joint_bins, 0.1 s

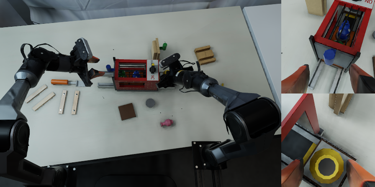R joints 16 97 -42 23 11 -26, 345 -187 73, 48 18 -86, 36 -93 0, 51. L joints -1 106 -72 -55 56 98, 374 94 169, 17 -69 -70, -97 -24 1, 50. Camera 6 -2 869, 32 -7 -94, -14 -99 2

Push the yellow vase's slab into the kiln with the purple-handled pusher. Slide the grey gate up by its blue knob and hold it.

127 117 129 117 139 140 129 128 128 128 128 128 128 129
